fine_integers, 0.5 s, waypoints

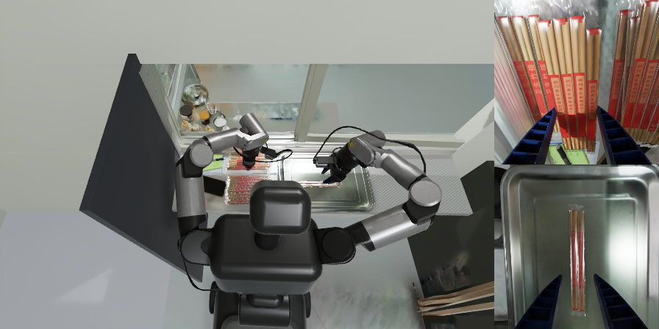R 346 -269 87, 0 31 -95, 100 0 0, 41. L 431 69 44, 1 11 -99, -100 -1 -1, 50. Camera -187 36 1195, 47 3 -88, 2 -100 -2
34551,-26932,8745,-20515,-20470,-3265,4077,43124,6895,4392,-21695,21514,1113,5023

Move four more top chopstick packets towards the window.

34556,-26941,8735,-20518,-20464,-3272,4162,43257,7100,1655,-21680,21488,1224,4705
